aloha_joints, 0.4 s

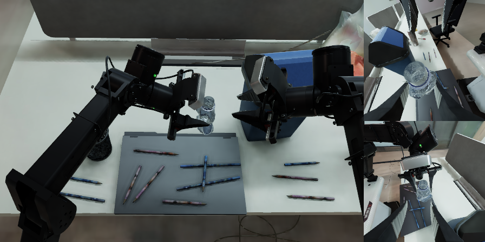R joints 4 105 120 -69 -54 -53, 400 -121 342, 24 83 -50, 97 -26 4, 45. L joints -28 130 136 -54 51 56, 431 -53 267, 2 -89 -45, -97 8 -21, 49. Camera -4 -2 856, 57 0 -82, 5 -100 3
[-0.493, 2.260, 2.366, -0.948, 0.890, 0.977, 0.55, 0.073, 1.829, 2.087, -1.212, -0.936, -0.927, 0.52]

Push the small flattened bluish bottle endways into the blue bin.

[-0.499, 2.289, 2.396, -0.962, 0.914, 1.044, 0.06, 0.073, 1.829, 2.087, -1.212, -0.936, -0.927, 0.52]
